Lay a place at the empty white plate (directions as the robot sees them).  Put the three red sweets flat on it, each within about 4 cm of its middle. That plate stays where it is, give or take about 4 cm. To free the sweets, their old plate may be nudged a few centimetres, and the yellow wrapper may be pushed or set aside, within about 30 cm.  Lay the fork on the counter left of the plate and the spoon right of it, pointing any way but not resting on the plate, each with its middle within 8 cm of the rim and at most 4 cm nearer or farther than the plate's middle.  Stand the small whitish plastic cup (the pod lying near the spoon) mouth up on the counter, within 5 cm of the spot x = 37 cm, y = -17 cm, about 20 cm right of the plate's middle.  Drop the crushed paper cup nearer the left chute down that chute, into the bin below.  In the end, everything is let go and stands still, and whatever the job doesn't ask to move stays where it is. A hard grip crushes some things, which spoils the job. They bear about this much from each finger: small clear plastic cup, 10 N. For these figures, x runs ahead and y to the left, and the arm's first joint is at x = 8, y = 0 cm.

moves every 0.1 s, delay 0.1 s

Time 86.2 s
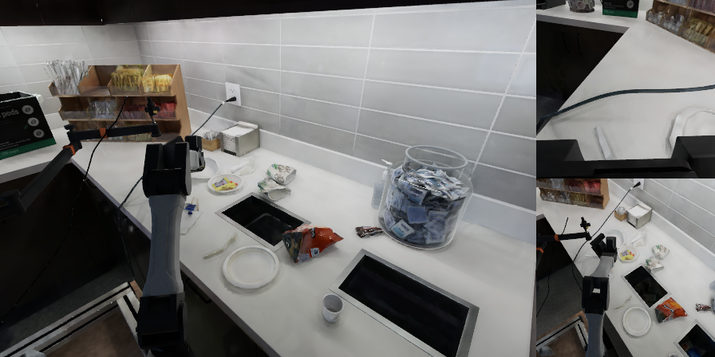C530 R405632467419534548548491587031

R494523493492497499500
R494519495493497500500
R494520495494497500500
R494521494493497500500
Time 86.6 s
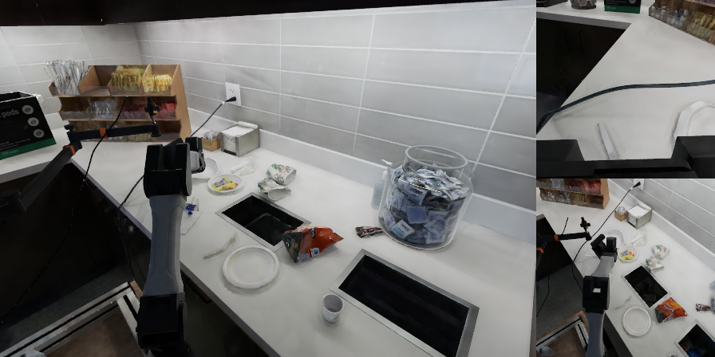C530 R405633467419535547547492588031

R495521493493498500500
R496516494494499499500
R498507497
R499498500
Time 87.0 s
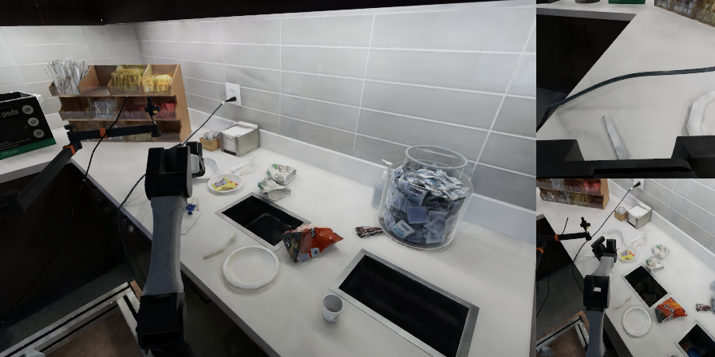C530 R404640464418539542546499589031

R501494503
R502494503
R501495503
R501495503
R502495503
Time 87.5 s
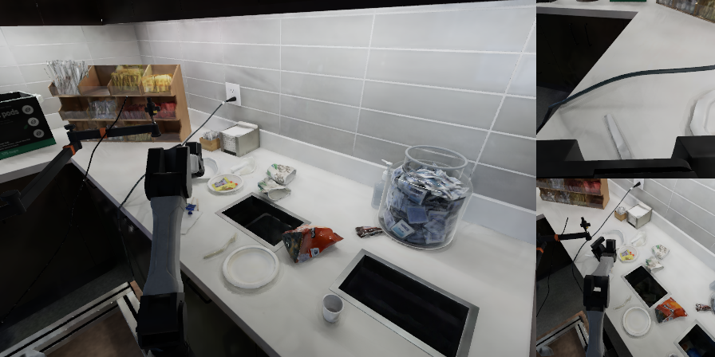C530 R403640464418539542545499589031

R502497502
R502497501
R501497501
R501498501
R502498501
R501498501
R501498501
R500498501
R501498501
R501498501
R498499501501499501500
R495501502
R492502502501498502500
R491504503500497502500
R490505502500497503500
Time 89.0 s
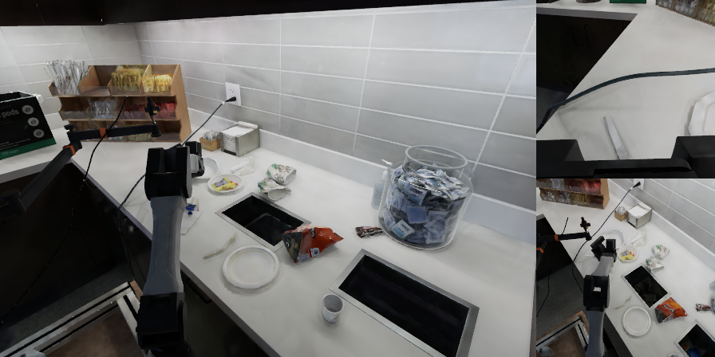C530 R403639465418538542545498589031

R488507502499496503500
R486514500497496503500
R485517499497495503500
R484519498496495503500
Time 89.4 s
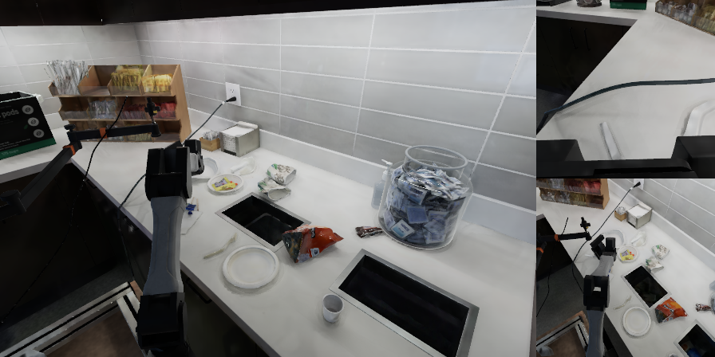C530 R402637467417536543544495590031

R484520497495495503500
R485519498495495503500
R486519497495496503500
R488521496494496502500
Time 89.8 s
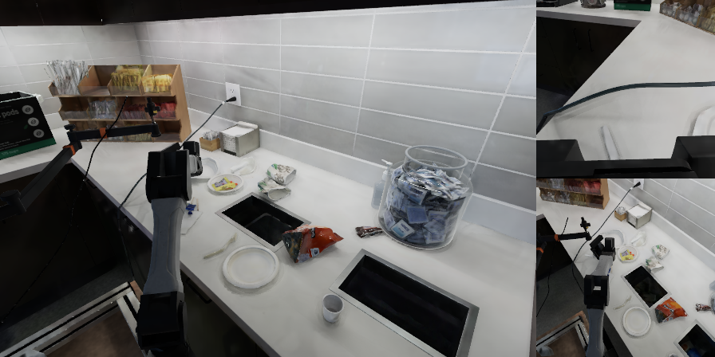C530 R399639468416535541542495591031

R489523495494497502500
R489523495494497502500
R491525493493497502500
R491526493493497502500
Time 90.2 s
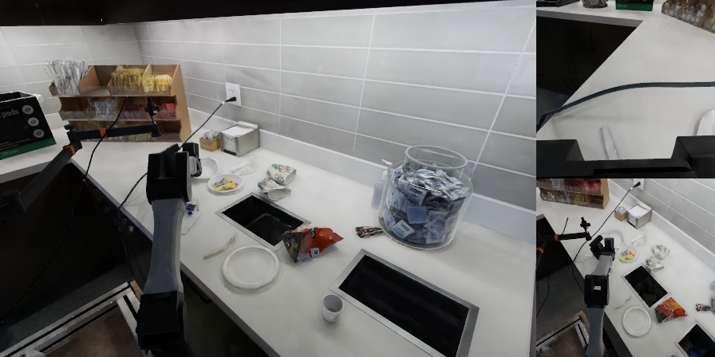C530 R398641468415535540541496591031

R492524494493498502500
R493523494493498502500
R493522494493498502500
R493521494494498501500
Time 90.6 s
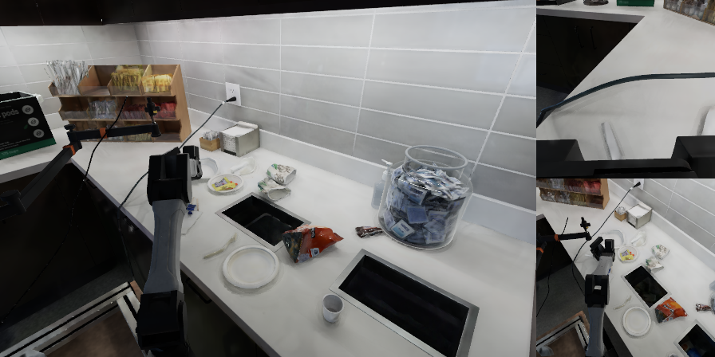C530 R398644468415536539541498591031

R493522494494498501500
R493523494493498501500
R493523494493498501500
R493521493494498501469
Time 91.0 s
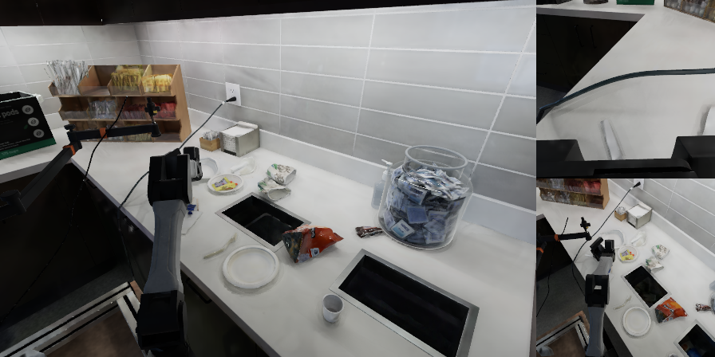C530 R398645468415536538541499591031

R493520492493498501469
R493518492493498501481
R495521491493499501493
R495524490492499500500
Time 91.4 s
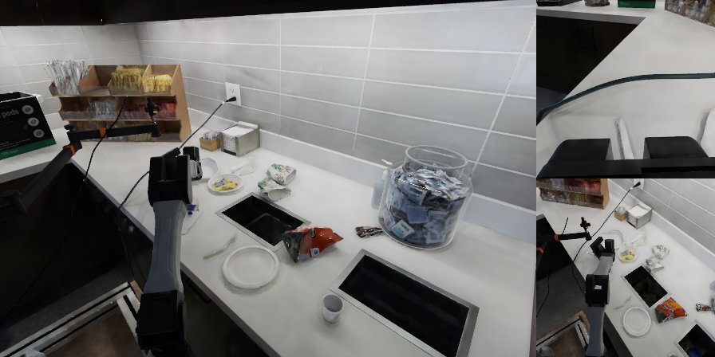C530 R397644469414535538540498592004

R495523491492499500500
R496522491492499500500
R497520492493500500498
R500519492493500499500
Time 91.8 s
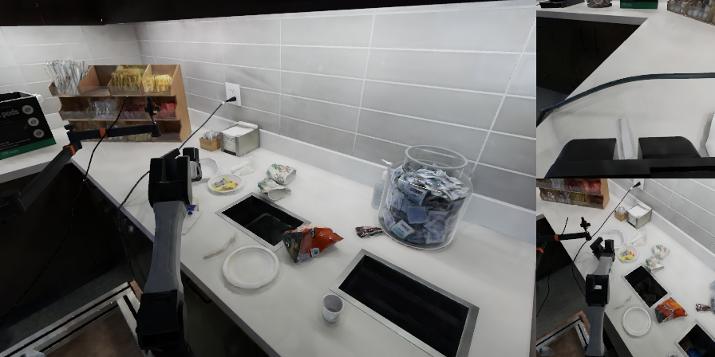C530 R396645468413534537539499592000

R500519492493501499500
R500500500500500500500
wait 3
R500495500
R500489501501500500500
R501490501499502497514
R501490501497504494510
R500490503496506491523
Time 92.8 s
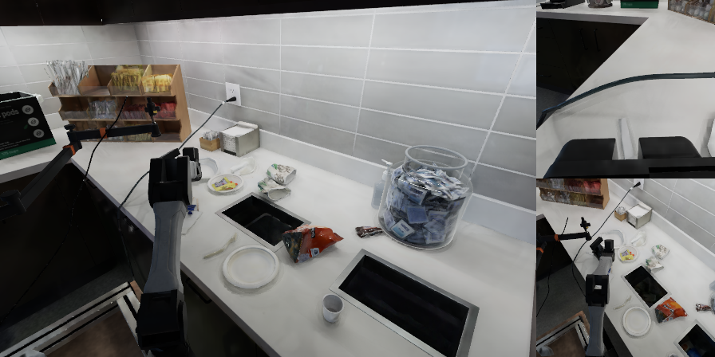C530 R396645468413535536538501592007

R501489506496507489508
R502486509499507490517
R503483511501506491506
R505483510503505494506
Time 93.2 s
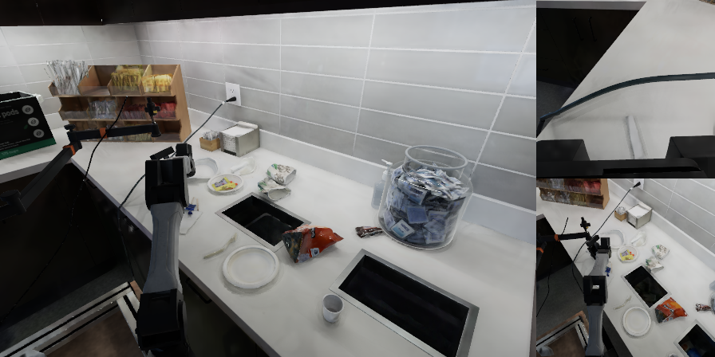C530 R393644467418545536542504590032

R507484510505503496500
R508484509505502498500
R508483509505502498500
R508483509505502498500
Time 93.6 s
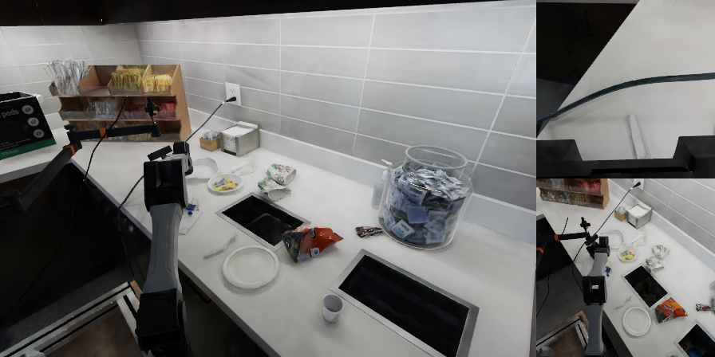C530 R393644467420547537544504590032

R508484509506502498500
R507484509506502499500
R505484508506501499500
R503484507505501500500
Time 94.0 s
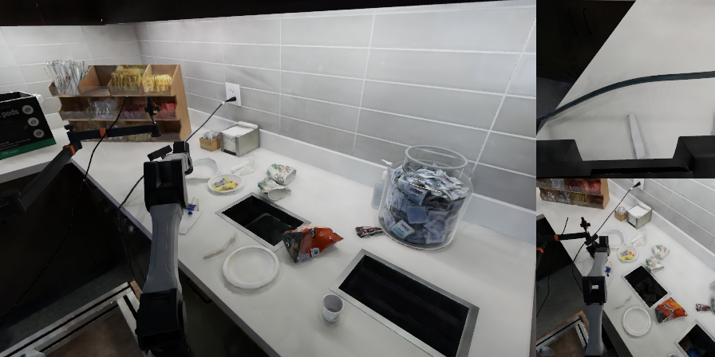C530 R393644468421548537544503590032

R502484506505500500500
R501485504504500501500
R500485504504500501500
R500486503503500501500
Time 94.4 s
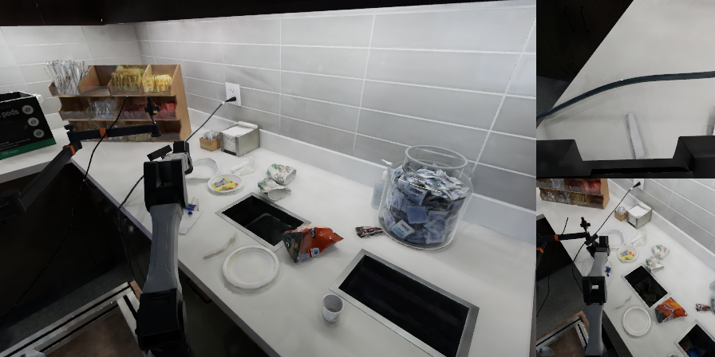C530 R394644468422549539545501589032

R500486503503500501500
R500486503503500501500
R500486503503500501500
R499487502503500501500
R499488502503500501500
R499492501
